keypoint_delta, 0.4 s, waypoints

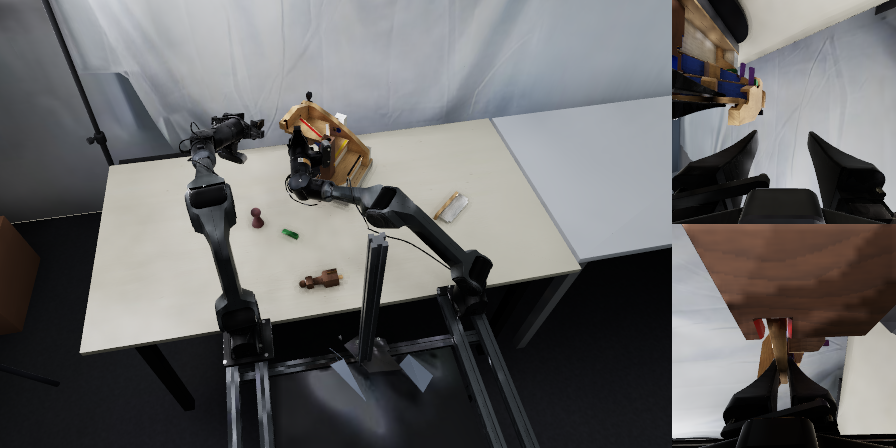R -112 927 1094, -10 0 100, 1 100 0, 10. L -247 878 1095, 41 32 85, -90 3 43, 61. Camera 1146, 0 78 63, 100 0 0

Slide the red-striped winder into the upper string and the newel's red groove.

R508498511502508501502489501 L500500500504500498496500502
